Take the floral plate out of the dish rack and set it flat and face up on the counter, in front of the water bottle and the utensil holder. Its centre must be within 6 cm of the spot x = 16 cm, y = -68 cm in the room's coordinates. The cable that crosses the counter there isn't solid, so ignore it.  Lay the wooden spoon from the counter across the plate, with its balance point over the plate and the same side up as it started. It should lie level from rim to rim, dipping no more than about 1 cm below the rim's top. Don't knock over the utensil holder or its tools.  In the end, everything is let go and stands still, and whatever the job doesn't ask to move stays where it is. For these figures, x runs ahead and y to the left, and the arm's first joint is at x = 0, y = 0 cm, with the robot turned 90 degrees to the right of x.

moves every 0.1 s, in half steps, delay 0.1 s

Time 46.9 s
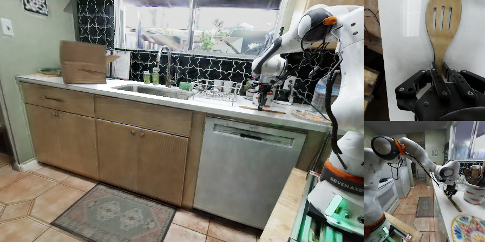C519 R637566532500600500521500598019e628457419

R502506499500500500481
R502506499
R502506499
R502506499
R502506499
R502492499
R502476499
R502446499
R504416499
R527408492
R554408484
R575420480
R591444475
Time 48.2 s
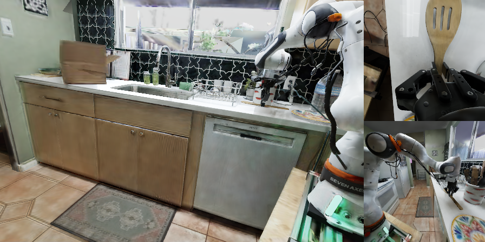C519 R641556531499600501523499597019e630455416

R598464471497494497490
R601478468497492497490
R579482472497492497490
R577482473498490499490
R580480474498490499490
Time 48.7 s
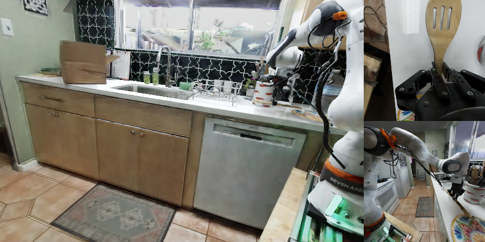C519 R657553527499600500524500597019e634453414

R588478472499492498490
R574478476499492498490
R576478475499492498490
R579478477500492500490
R589478476500492500490
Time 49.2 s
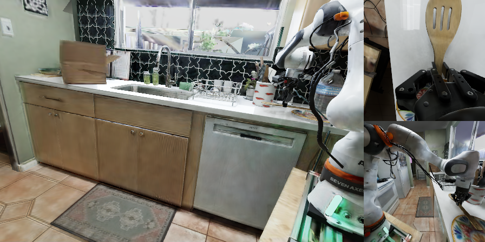C519 R672554522500600500524500597019e638452413

R575480480500492500490
R575480480500492500490
R575482480500492500490
R584482479501492502490
R570482483501492502490
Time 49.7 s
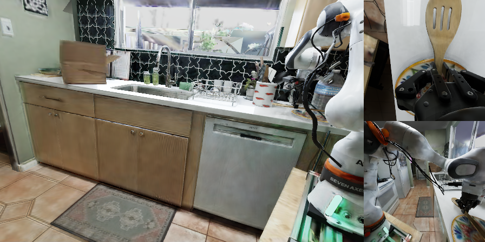C519 R687553518501600499524501597019e641452413

R575484484501492502490
R577486485501492502490
R584488487501492502490
R573488493501492502490
R564502498501492502490
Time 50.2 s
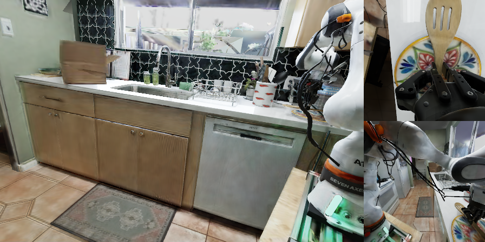C519 R702553512501600499523500597019e645452412

R554512505500492500490
R547518509500494500490
R544518514502494499490
R541514519502492499490
R539508520504492499490
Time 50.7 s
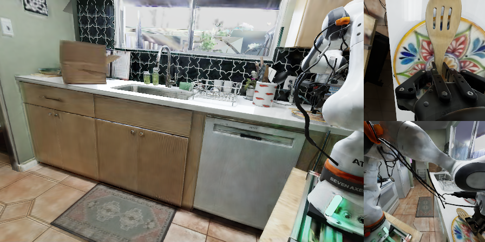C519 R709558509499600498524502597019e648454414

R533502521504492499490
R525500522504494499490
R519502521504494499490
R517504522504492499490
R515506523504492499490
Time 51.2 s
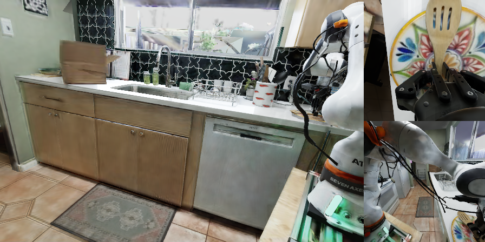C519 R712560508499600498524502597019e649455415

R515504521502492499490
R514504519502494499490
R514504519502494499490
R514504519502494499490
R514504519502494499490
R514504519502494499490
R511504517502494499490
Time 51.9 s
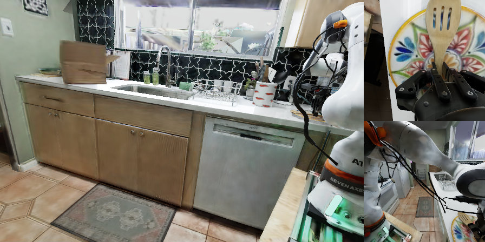C519 R713561509500600499523501597019e649455416

R511504516502494499490
R511504516
R508504514
R507504508
R502502506
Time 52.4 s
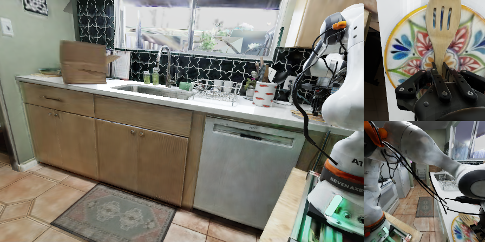C519 R714561511500600500521500598019e649456417

hold
hold
hold
hold
R498502499500500500530
R498502499500500500530
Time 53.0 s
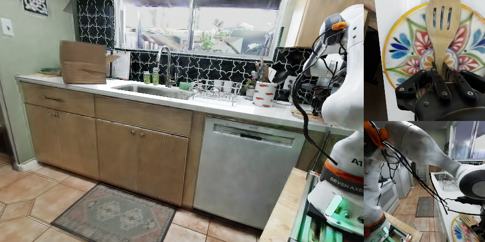C519 R714561511500600500521500598019e649457417

R498502499500500500530
R498498501500500500521
R498490501500500500512
R498486501
R498486501
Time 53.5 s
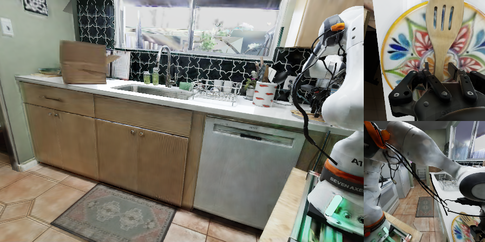C519 R714563511500600499520500598049e650457418

R497490497
R496492495
R496494493
R496494493
R496496493
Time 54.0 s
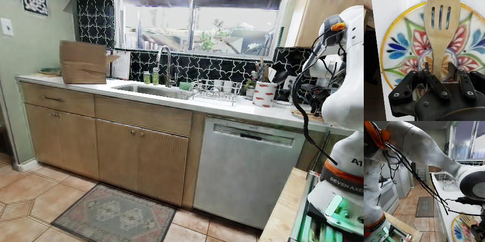C519 R715562512501600500520500598049e650457418

R495498491
R496478493
R496458495
R497422490
R500394485
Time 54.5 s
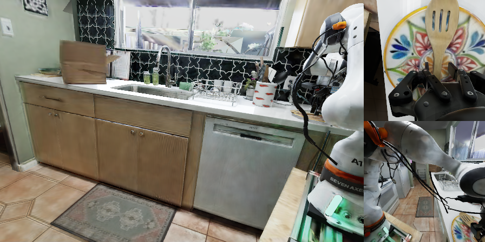C519 R713558512499600500520500598049e649456416

R498370473
R497356461
R497396468
R496442480
R499484490496504495500
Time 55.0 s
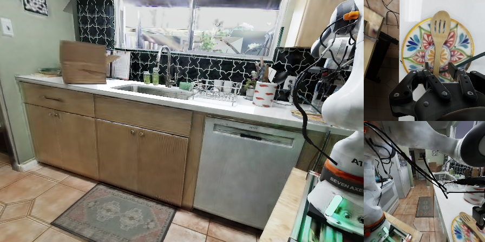C519 R712535507498600502519499598049e649450407

R503508497494504495500
R504516499494504493500
R506514500496504493500
R507512502496502495500
R507508504
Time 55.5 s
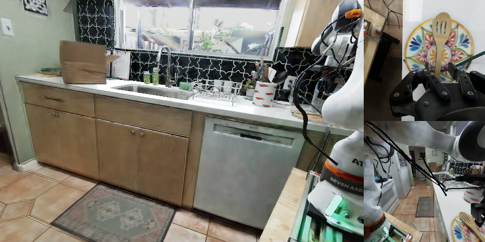C519 R712534506499600500520500598049e648449406

R507504504
R507498504
R506496507
R504496507
R502496506
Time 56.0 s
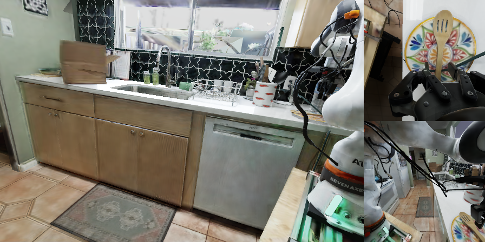C519 R712535506500600499520501598049e648449407

R501498504
hold
hold
hold
hold
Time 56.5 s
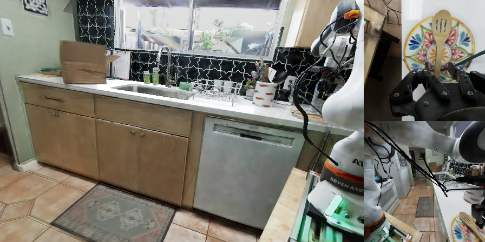C519 R713535506500600500520500598049e648449407

hold
hold
hold
hold
hold
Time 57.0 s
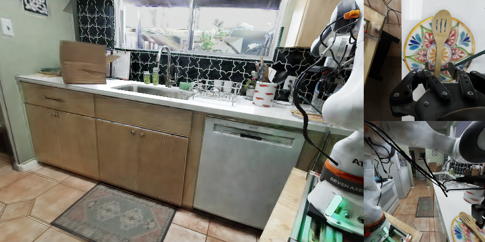C519 R713535506500600500520500598049e648449407

hold
hold
hold
hold
hold
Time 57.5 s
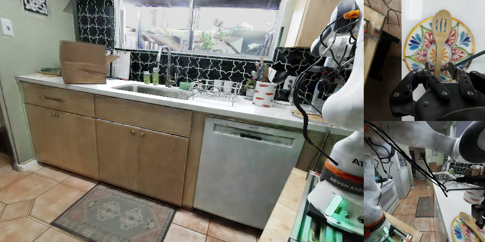C519 R713535506500600500520500598049e648449407

done
